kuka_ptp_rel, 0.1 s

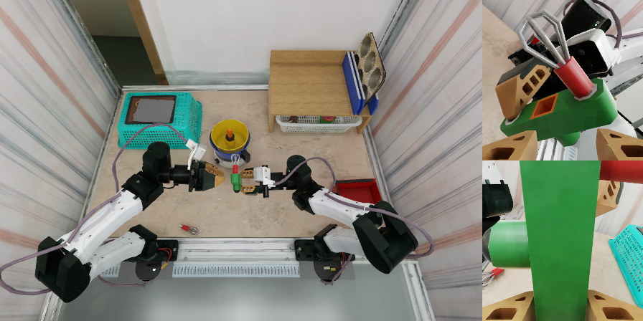R joints 36 69 21 40 -54 -23, 175 -18 196, 1 100 -8, 96 1 28, 25. L joints -31 54 36 2 57 -29, 165 41 258, 1 -99 -16, -73 -12 68, 34. Camera -168 -28 960, 48 1 -88, 0 -100 -1

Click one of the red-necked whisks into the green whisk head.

R: PTP_REL {A1 0.16, A2 -0.78, A3 0.51, A4 -2.47, A5 0.44, A6 3.12}
R: GRIP(0.0)
L: PTP_REL {A1 -0.74, A2 -0.47, A3 0.30, A4 -1.73, A5 -1.91, A6 4.44}
L: GRIP(33.8)
